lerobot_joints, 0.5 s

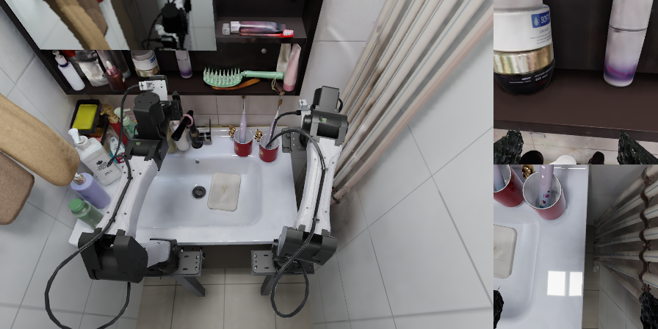R joints -13 76 98 -83 -6 -13, 275 -235 309, 49 -1 -87, 1 -100 2, 94. L joints -5 69 66 -7 -10 -1, 412 180 374, 98 7 -16, 7 -100 -1, 64. Camera -191 -49 917, 54 -3 -84, -2 -100 2
{"right_j1.pos": -13.3, "right_j2.pos": 76.0, "right_j3.pos": 98.3, "right_j4.pos": -83.2, "right_j5.pos": -5.9, "right_j6.pos": -13.1, "right_grip.pos": 100, "left_j1.pos": -5.3, "left_j2.pos": 68.9, "left_j3.pos": 66.4, "left_j4.pos": -6.5, "left_j5.pos": -9.8, "left_j6.pos": -1.0, "left_grip.pos": 68}

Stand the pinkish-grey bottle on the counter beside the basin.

{"right_j1.pos": -13.3, "right_j2.pos": 76.0, "right_j3.pos": 98.3, "right_j4.pos": -83.2, "right_j5.pos": -5.9, "right_j6.pos": -13.1, "right_grip.pos": 100, "left_j1.pos": -10.6, "left_j2.pos": 68.7, "left_j3.pos": 67.7, "left_j4.pos": -5.9, "left_j5.pos": -8.5, "left_j6.pos": -1.0, "left_grip.pos": 69}
